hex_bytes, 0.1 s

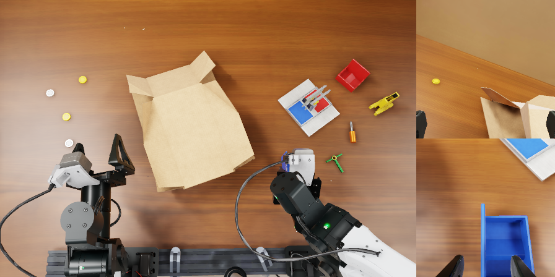R 201 842 181, 1 72 70, 100 -1 0, 37. L -228 711 210, -7 7 99, 94 -34 9, 92. Camera 896, 0 95 30, 100 0 0

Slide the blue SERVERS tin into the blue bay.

7F87FE8057F77F77F89AD800800800800800800000
